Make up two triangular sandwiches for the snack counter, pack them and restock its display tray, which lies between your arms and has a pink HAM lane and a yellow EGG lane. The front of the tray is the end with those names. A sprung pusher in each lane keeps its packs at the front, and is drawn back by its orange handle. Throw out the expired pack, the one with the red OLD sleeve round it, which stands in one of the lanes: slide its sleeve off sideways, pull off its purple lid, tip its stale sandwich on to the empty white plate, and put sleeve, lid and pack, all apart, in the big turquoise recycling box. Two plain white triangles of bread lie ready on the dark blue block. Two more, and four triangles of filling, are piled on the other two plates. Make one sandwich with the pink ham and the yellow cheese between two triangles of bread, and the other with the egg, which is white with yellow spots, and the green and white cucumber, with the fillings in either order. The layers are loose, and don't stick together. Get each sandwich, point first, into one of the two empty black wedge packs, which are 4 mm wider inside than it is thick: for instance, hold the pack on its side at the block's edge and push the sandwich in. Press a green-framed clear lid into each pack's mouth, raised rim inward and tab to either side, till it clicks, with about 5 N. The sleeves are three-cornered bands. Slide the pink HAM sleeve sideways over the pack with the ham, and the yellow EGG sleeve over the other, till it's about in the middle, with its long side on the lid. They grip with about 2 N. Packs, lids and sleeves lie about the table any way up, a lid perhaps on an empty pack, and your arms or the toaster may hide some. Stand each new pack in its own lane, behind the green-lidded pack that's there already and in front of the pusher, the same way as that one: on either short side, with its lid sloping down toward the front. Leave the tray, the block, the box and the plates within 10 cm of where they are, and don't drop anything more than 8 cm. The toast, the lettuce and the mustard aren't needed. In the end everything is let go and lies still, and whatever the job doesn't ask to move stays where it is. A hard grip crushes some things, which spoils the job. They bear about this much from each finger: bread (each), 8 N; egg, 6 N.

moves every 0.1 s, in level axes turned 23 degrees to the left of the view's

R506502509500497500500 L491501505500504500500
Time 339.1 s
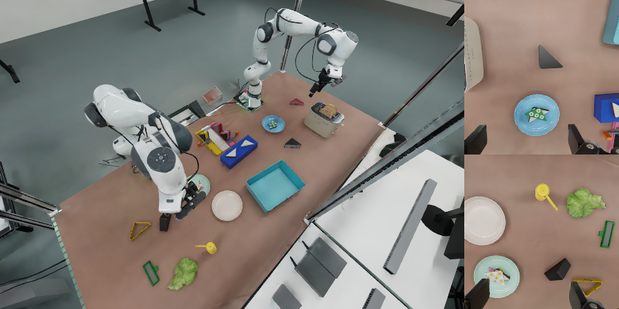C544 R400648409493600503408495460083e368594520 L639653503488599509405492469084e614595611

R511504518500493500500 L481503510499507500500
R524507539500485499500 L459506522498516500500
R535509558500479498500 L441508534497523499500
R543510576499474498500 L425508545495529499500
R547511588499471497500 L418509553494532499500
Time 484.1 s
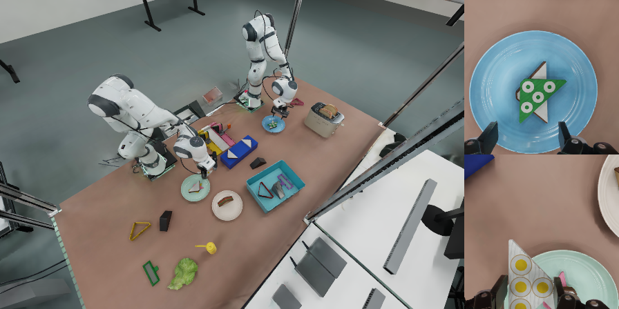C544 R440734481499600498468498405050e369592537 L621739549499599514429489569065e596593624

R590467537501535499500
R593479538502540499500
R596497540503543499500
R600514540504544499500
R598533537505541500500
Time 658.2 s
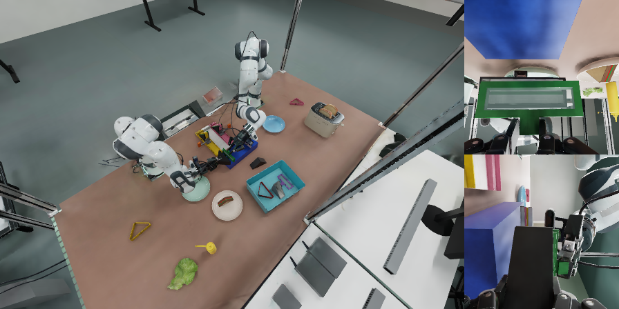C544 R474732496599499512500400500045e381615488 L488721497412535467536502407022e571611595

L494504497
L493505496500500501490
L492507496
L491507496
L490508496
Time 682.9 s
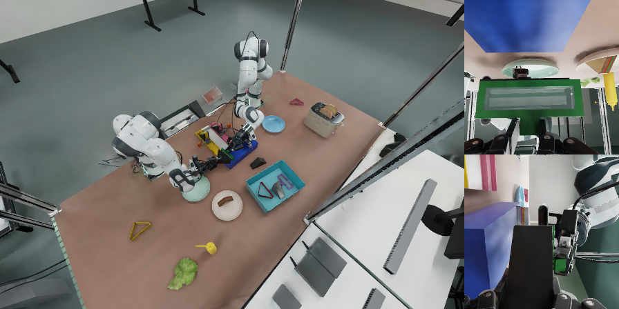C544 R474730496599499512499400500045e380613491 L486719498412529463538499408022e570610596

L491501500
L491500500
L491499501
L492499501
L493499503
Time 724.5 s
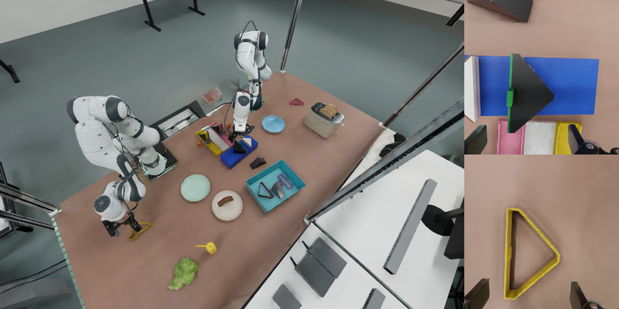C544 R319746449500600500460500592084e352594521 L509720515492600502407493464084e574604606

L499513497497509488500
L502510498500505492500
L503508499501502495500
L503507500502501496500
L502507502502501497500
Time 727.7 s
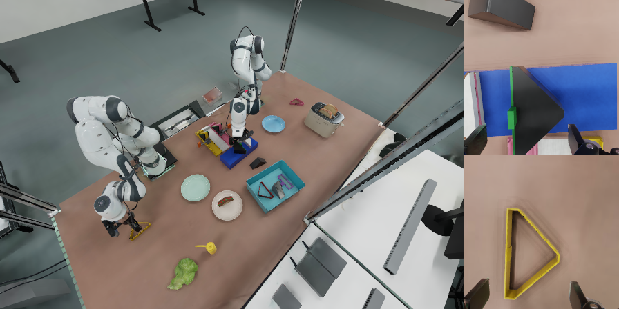C544 R319746449500600500460500592084e352594521 L512729512501600502405502470084e567609604

L496519491
L497522491
L497524491
L497525491
L497526491
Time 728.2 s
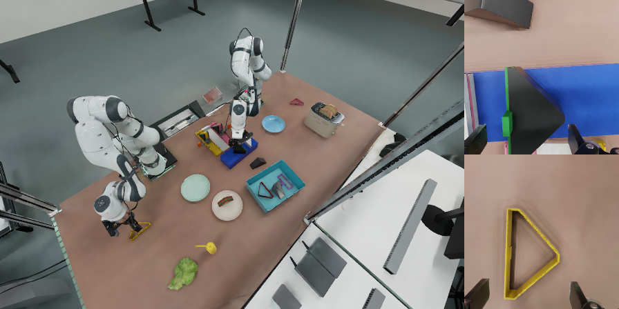C544 R319746449500600500460500592084e352594521 L512733512501600502405502470084e565610603

L497525492
L497525492
L497522492
L497519492
L498516492
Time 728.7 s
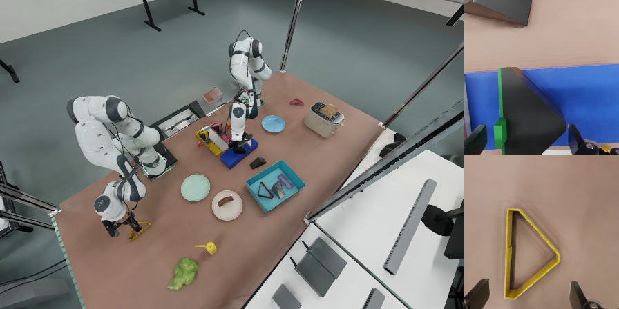C544 R319746449500600500460500592084e352594521 L512738512501600502405502470084e563612602

L498513492
L498511492
L498510492
L498510492
L498510493
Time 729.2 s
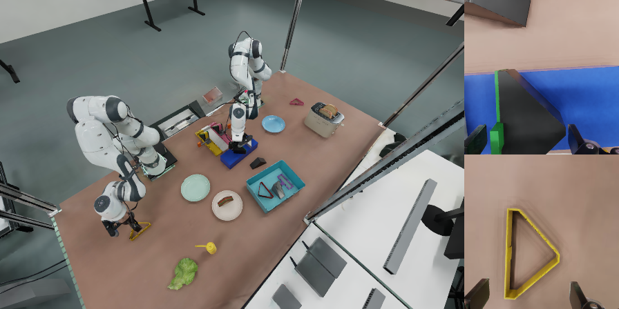C544 R319746449500600500460500592084e352594521 L511739511500600501405501470084e562613601

L499507495
L498504496
L497500498
L497498498
L498497499
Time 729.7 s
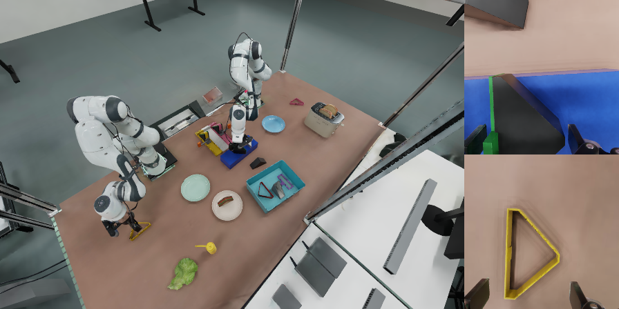C544 R319746449500600500460500592084e352594521 L511741510500600500405500470084e561614600

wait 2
L502500502
L502500502
L502500502
L502500502
L502500502
L502500501
hold
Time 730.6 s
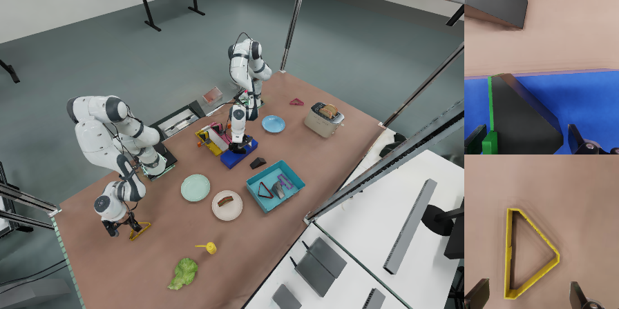C544 R319746449500600500460500592084e352594521 L511741510500600501405500470084e561614600

hold
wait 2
L500499500500500500460
L500499500500500500460
L500499500500500500460
L500500501500500500460
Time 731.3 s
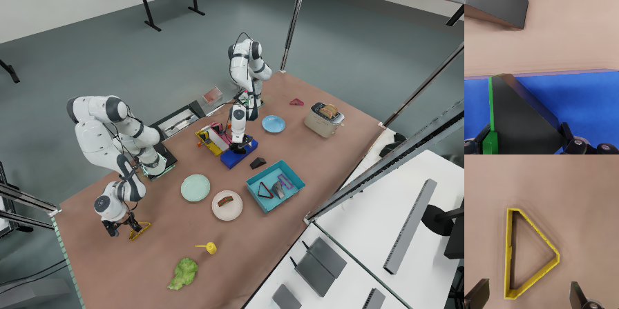C544 R319746449500600500460500592084e352594521 L511741510500600501405500470070e561614600

L500500501500500500460
L500500501500500500460
hold
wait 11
R498503498502501501500 L500500501500500500515
R496506497504501502500 L500500501500500500515
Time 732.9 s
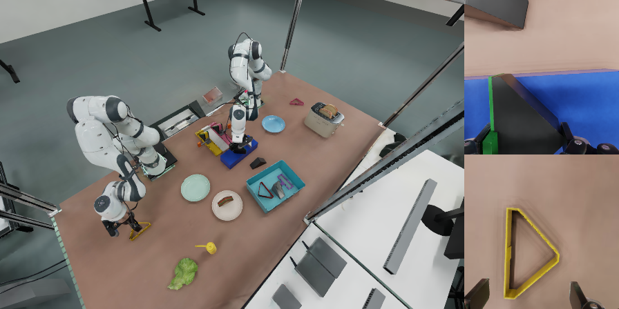C544 R319746449500600500460500592084e352594521 L511741510500600501405500470069e561614600

R491513493507502503500 L500499501500500500515
R486519488510502505500 L500499500500500500511
R483524484511502505500 L500497500
R481530482511501506500 L500496500
R483532484509500505500 L500492500
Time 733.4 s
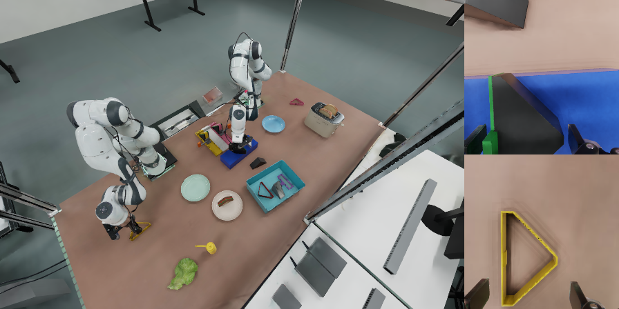C544 R318749448498600509464491593084e351596516 L511741510500600501405501470084e562614600

R486532487506500504500 L500488500
R488528491504499503500 L500483500
R489523492503499503500 L500478500
R489518493501499503500 L500475500
R489514493501499503500 L500473499
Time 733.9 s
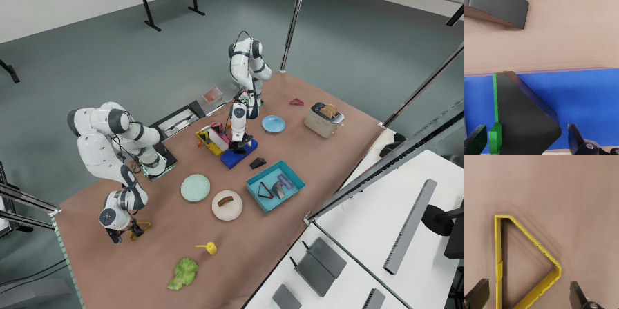C544 R317754448498599513464487592084e350599509 L511737510499600501405500470084e563612602

R489513495 L501469499
R488512496 L503465498
R488512497 L514460501500501500500
R488512498 L524457504501501501500
R488513498499499503500 L547458512503503503500
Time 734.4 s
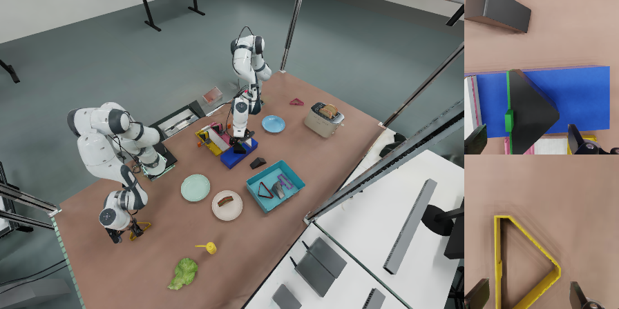C544 R317754448498599513464487592084e350599509 L513726510498600503405499470084e569608604

R488513498 L567462520505506505500
R488515497497499502500 L584466528505509507500
R489516498495499501500 L592468533504511509500
R489518498493499499500 L594468536502513509500
R491520498492499498500 L592467538500513509500
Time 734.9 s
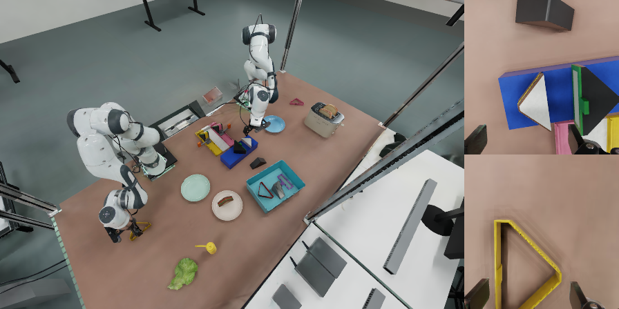C544 R316755448497600509464491593084e350599509 L543716517492599510402494479084e593597610

R493519498492499497500 L590467537497514508500
R494519497493500498500 L587466536495514507500
R495517497494500499500 L587466535493514505500
R495515496496500499500 L587465534491514502500
R496514497497499500500 L587465532491513499500
